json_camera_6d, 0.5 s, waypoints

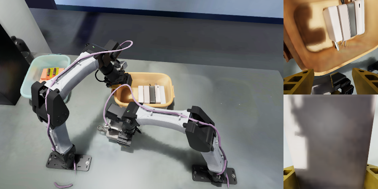R -73 194 837, -16 52 84, 24 -80 54, 75. L -90 -40 830, 39 49 78, 91 -6 -42, 58. Camera 863, 3 -57 -82
{"right": {"position": [-0.073, 0.194, 0.837], "rotation": [-0.958, -0.288, -0.005, 0.239, -0.804, 0.544], "gripper": 0.075}, "left": {"position": [-0.090, -0.040, 0.830], "rotation": [0.157, -0.869, 0.468, 0.906, -0.062, -0.419], "gripper": 0.058}}

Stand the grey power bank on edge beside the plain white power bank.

{"right": {"position": [-0.046, 0.132, 0.791], "rotation": [-0.906, -0.038, -0.422, -0.147, -0.906, 0.396], "gripper": 0.033}, "left": {"position": [-0.090, -0.040, 0.829], "rotation": [0.157, -0.869, 0.469, 0.906, -0.062, -0.419], "gripper": 0.058}}
